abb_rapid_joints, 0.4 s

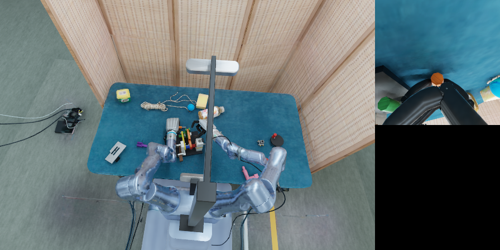R joints 47 -97 38 -92 -21 33 -48, 422 20 140, -26 88 -40, 96 28 -1, 56, tips -36 93 121, -52 135 137, -52 87 95, -55 85 65, -70 83 53. L joints -83 -128 31 -39 -19 64 2, 510 121 11, 25 -57 -78, 97 11 22, 16, tips 19 102 111, 43 111 135, 38 76 82, 48 74 63, 62 70 51. Camera -155 32 1297, 47 2 -88, 8 -100 2
T_ROB_R: MoveAbsJ [47.0,-97.4,37.8,-91.6,-20.9,32.5,-47.6], vmax, fine, tool0;
T_ROB_R: g_MoveTo 55.6;
T_ROB_R: Set_thumb [-36.1,93.0,120.6];
T_ROB_R: Set_index [-52.4,135.3,136.9];
T_ROB_R: Set_middle [-52.5,86.9,95.0];
T_ROB_R: Set_ring [-55.1,84.7,64.8];
T_ROB_R: Set_little [-70.4,82.8,53.1];
T_ROB_L: MoveAbsJ [-82.7,-127.7,31.2,-39.2,-18.9,63.7,2.0], vmax, fine, tool0;
T_ROB_L: g_MoveTo 15.9;
T_ROB_L: Set_thumb [19.2,101.5,110.8];
T_ROB_L: Set_index [43.4,111.3,135.3];
T_ROB_L: Set_middle [38.2,76.0,82.4];
T_ROB_L: Set_ring [48.3,74.5,63.3];
T_ROB_L: Set_little [62.4,70.0,51.2];

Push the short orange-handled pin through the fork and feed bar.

T_ROB_R: g_MoveTo 61.0;
T_ROB_R: Set_thumb [-35.9,93.3,120.2];
T_ROB_R: Set_index [-52.4,134.9,136.9];
T_ROB_L: MoveAbsJ [-82.7,-127.7,30.6,-39.1,-19.3,63.9,3.1], vmax, fine, tool0;
T_ROB_L: g_MoveTo 0.0;
T_ROB_L: Set_little [62.3,70.0,51.1];
